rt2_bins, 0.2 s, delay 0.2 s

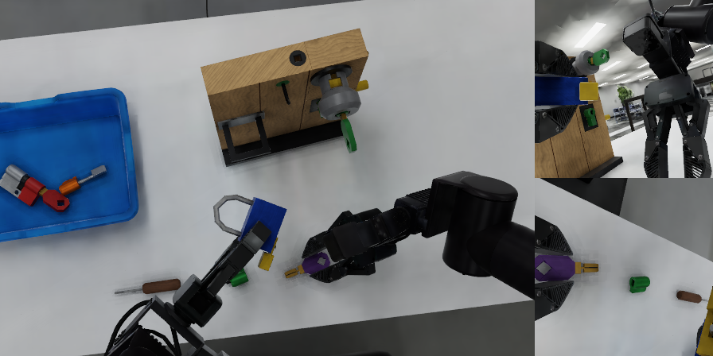R 328 -55 32, -15 58 -80, 97 26 0, 29. L 372 36 182, 67 -74 6, 23 13 -96, 28. Camera 233 38 1178, 22 -2 -98, -11 -99 0

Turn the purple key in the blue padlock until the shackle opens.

0 127 131 148 131 126 120 255 117 146 139 118 130 145 255
